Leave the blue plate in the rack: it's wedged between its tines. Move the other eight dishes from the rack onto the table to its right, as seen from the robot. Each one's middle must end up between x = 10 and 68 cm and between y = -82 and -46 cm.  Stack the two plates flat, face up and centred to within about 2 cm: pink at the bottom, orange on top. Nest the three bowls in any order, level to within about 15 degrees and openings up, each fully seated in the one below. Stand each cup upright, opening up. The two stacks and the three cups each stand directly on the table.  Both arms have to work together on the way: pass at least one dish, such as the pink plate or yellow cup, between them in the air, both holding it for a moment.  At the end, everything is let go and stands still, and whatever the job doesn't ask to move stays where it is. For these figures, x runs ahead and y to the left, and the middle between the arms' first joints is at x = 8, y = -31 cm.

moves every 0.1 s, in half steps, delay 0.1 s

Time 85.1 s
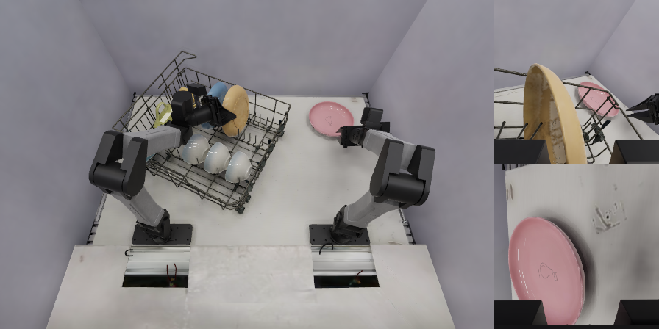C561 R593697395512576563505563423019 L489670397581516556555450434013

L476458488494506474490
L480454487497504479490
L485444486499504485490
L489432485500504490490
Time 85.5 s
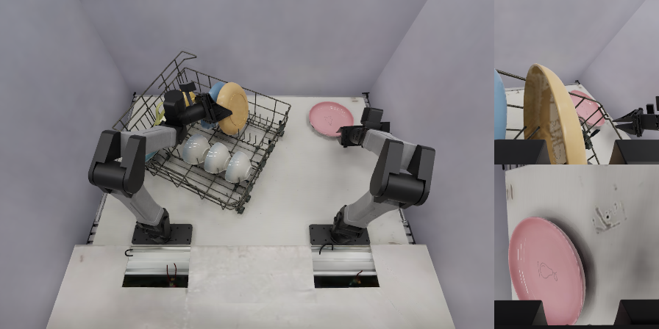C561 R593697395512576563505563423019 L486666397583510555549439437013

L491406486503504495490
L493382488505504497490
L492394490507504497490
L493400488
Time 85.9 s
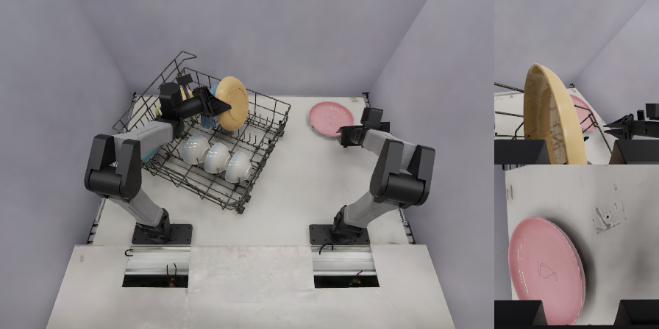C561 R593697395512576563505563423019 L485656397584508554547438437013

L491414486500502502490
L493426486
L496414491509496506490
L501408496520492511490
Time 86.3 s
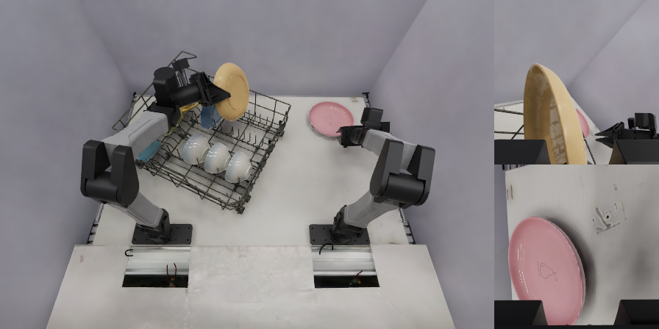C561 R593697395512576563505563423019 L485644398584508554546438437013

L513424505530488521490
L528442511538484530490
L535468510541482536490
L533486510540480538490
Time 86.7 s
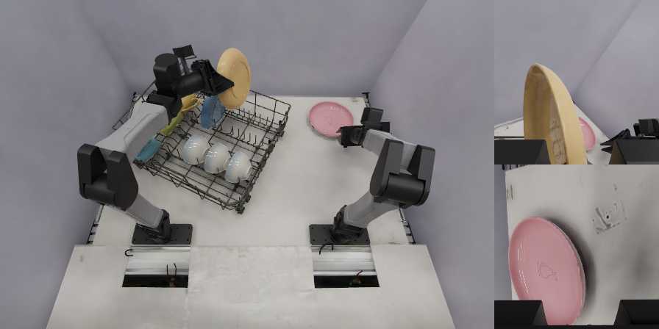C561 R593697395512576563505563423019 L490635399581508558554451431013

L526492512541478543490
L521490515543478543490
L519488517545478544490
R498500500 L517490516545480546490
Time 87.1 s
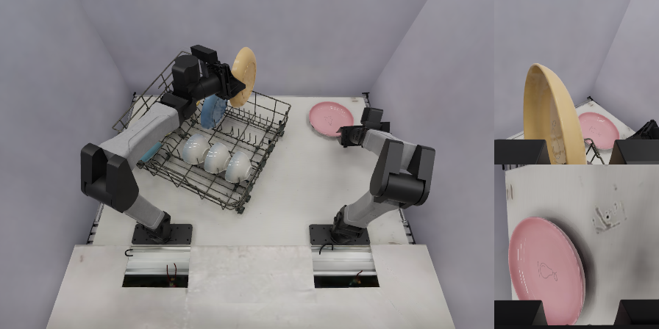C561 R593697395512576563505563423019 L498636399576514564565474428013

R492498500498496500525 L513496515544480547490
R486494499494492499525 L513502513542480549490
R465476508493480496514 L509508512540480548490
R446460512489468493500 L507510512538482548490
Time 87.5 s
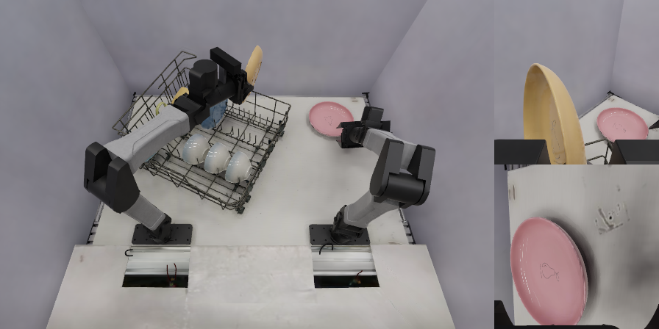C561 R593696396512576564506563423046 L504637398569517570571503430013

R447470506489470495500 L497502514529484536490
R443468499487470495500 L491500512525486533490
R441472488484468496500 L491496510526486531490
R431464488482464496500 L497498505525488533490
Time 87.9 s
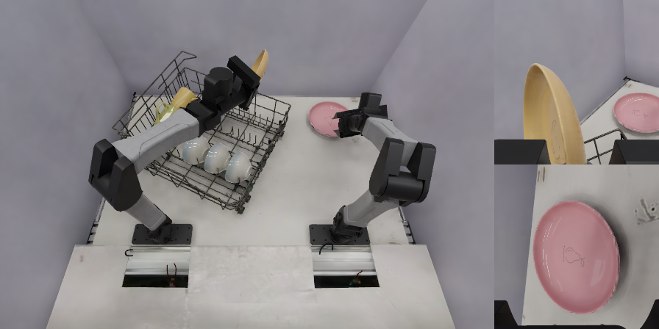C561 R587687401507576565519563425044 L507641398562520576572524435013

R443474489486470499500 L499496504521492525490
R442470484488470499500 L497498505519492525490
R440472476484468498500 L492500506520490527490
R432460476484464498500 L495502503522490530490
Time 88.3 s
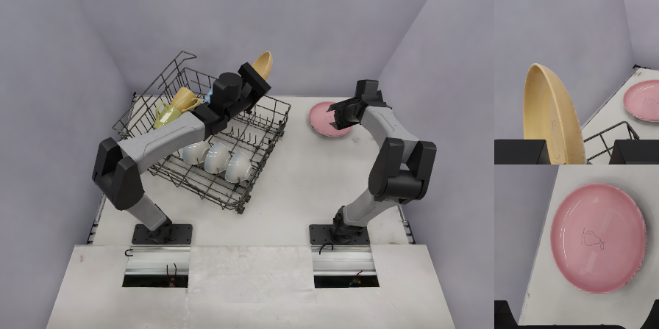C561 R580679403501577564531561427044 L508643398557522579569539439013

R439466479488468499500 L498500501519492525490
R440464474488468499500 L496502501519492525490
R440466465484466498500 L491506502518490527490
R431456463484462498500 L491508502519490531490
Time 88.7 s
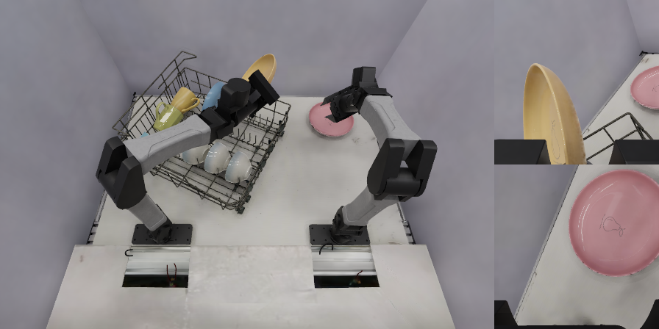C561 R572670404494578563543559431044 L510644397553524582564551443013

R440464467488468499500 L494508501517492525490
R442466460488468499500 L492512500516492526490
R441468453484466498500 L490514500518490529490
R431458451484462498500 L488518497519490533490
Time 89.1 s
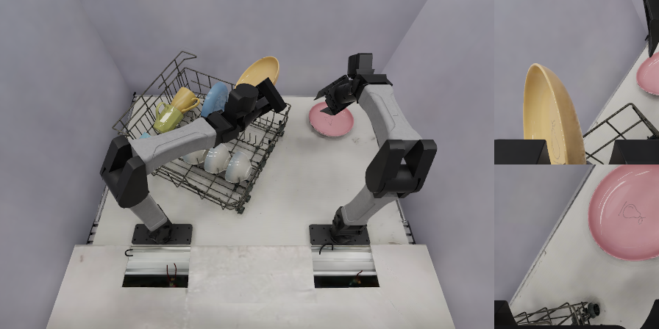C561 R565661402487578561554557438044 L511646396548525584558563448013

R444468458488470499500 L490518500514492526490
R442472449488468499500 L486522499514492528490
R442476443486466499500 L484520498515490530490
R432468441486462497500 L482522496516488535490
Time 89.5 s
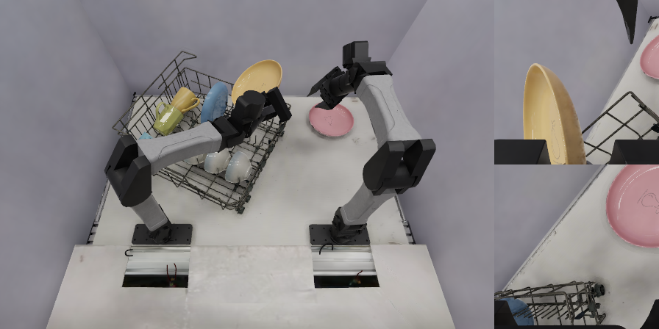C561 R557654399480580557563555446044 L511649394542526587550573453013

R424460437490458498500 L486526490516488537490
R424464431490458498500 L484528490516488539490
R432474431488460499500 L480524491516488539490
R432482439488462499500 L478524491516488539490
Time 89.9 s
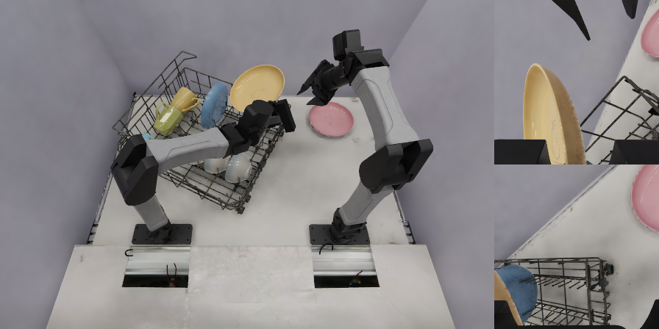C561 R544644392470580553574554461044 L511653392534528590537584460013

R438490448490466500500 L476520490516488537490
R443494454492470498500 L478518491515488534490
R453508464492478500500 L480516491512490529490
R462516477492484500500 L481512492511492523490
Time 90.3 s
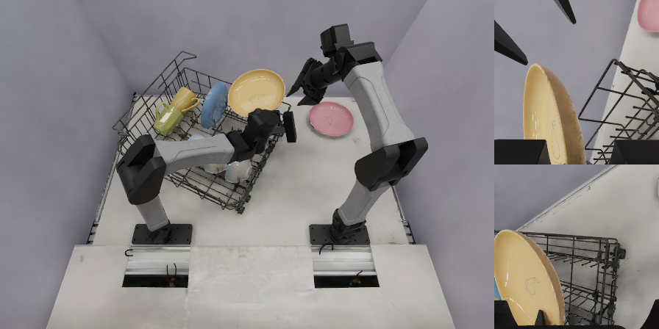C561 R537641388464580548579553470044 L510656390527528592525590465013

R470524487494488501500 L483510492508492518490
R478522489494490501500 L485506494507494514490
R482522490494492501500 L486504497506496510490
R483526492494494501500 L488504499504496507490
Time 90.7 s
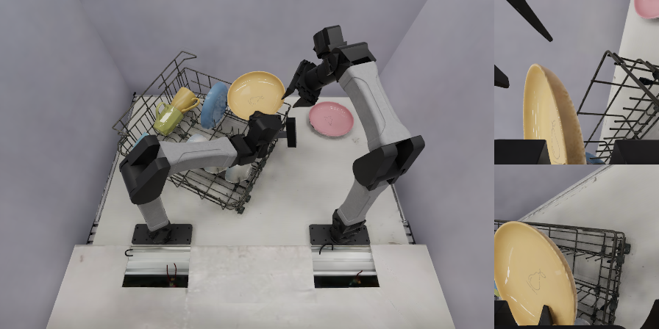C561 R534643387463581546581552473044 L509657389523528593519593468013

R485526492494494501500 L488510499503496507490
R485524492494494501500 L488516497501498506490
R487516493496494501500 L490522498498500508490
R487514493496494501500 L490520498498500508490
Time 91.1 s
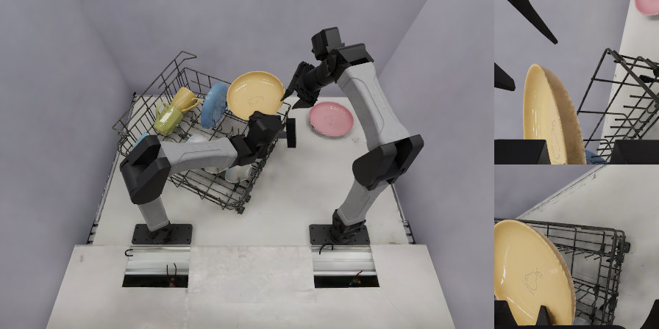C561 R533644387463582545581552473044 L509658389522527594518593468013

R487514493496496501500 L492516498498500508490
R487514493496496501500 L492514498499500506490
R488512491496496501500 L492514498499500506490
R489512493496496501500 L492514498499500506490
R489512493496496501500 L492514498499500506490
R489512493496496501500 L492514498499500506490
R489512493496496501500 L492512498
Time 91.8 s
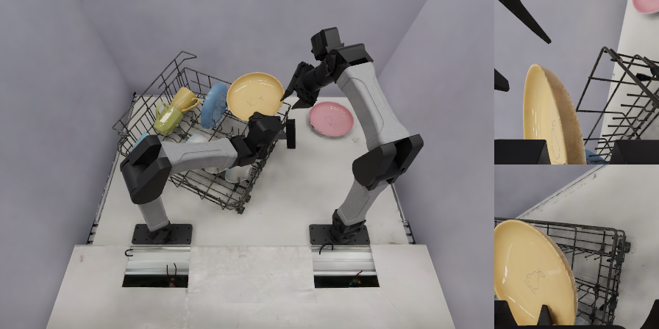C561 R533644387463582544581552473044 L509659389522528593517593468013

R490512491496496501500 L494508499
R492512492 L496502499
R493510494
R495506497
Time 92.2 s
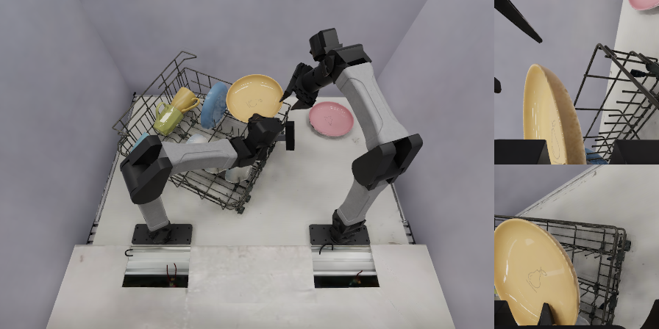C561 R532645386463582543582551473044 L508660388522529593515593467013

R495506497
R495504497
R495504497 L500496502
R495504497 L500496500
R495504497 L500496502
R495504497
R495504497 L500496500
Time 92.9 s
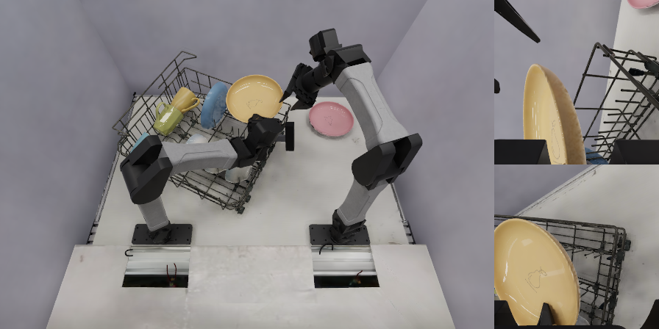C561 R532645386462582543582551473044 L508660388522529593514593467013

R497504497 L500496500
R499504498
hold
hold
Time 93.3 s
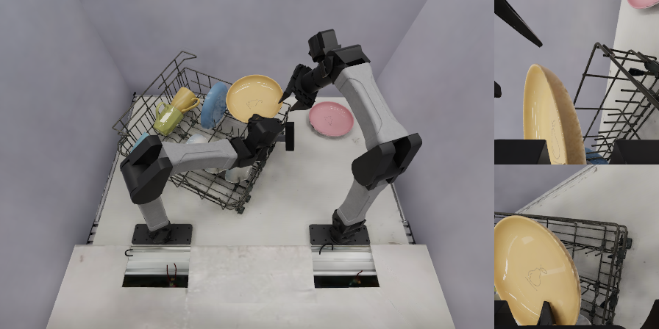C561 R532646386462582542582551473044 L508660388522529593514593467013

L500496502
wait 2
R499500504501500502500
R496500507503500505500 L500496500
R490510514504500507500
R485520521504500509500
